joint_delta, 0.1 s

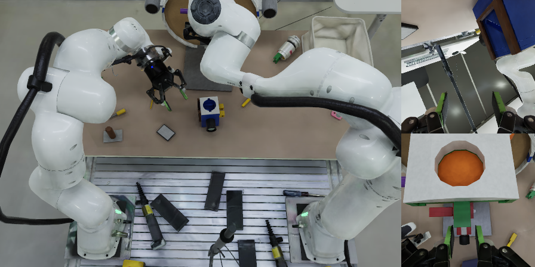R joints 51 1 -2 -102 -30 121 64, 508 18 316, 57 -3 -82, -5 -100 0, 32. L joints -29 18 18 -114 -51 70 -10, 343 121 138, -77 -56 -30, 45 -82 35, 65. Camera -245 18 1165, 42 2 -91, 2 -100 -1

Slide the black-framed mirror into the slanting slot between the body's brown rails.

R500500500500500500500501 L491481491492544520580499
